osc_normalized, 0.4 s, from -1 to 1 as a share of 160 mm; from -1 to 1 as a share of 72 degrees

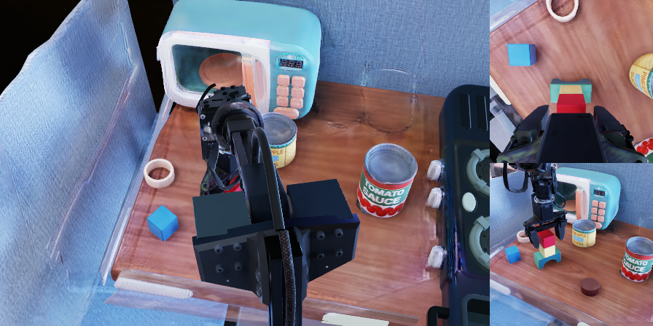R 323 122 80, 1 1 -100, 88 -47 0, 55. Camera -108 13 730, 58 12 -80, 21 -98 0

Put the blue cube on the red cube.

[-0.005, 0.045, 0.234, 0.003, -0.004, 0.003, -1.00]
